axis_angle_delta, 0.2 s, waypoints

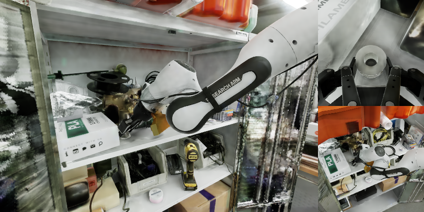R 741 304 346, 58 40 -72, 56 -83 -1, 51. Camera 172 452 572, 87 -45 -21, -46 -89 0

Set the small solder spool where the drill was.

position: 0.1 -0.2 -0.4; rotation: -0.70 0.16 0.70 0.9; gripper: 1.1
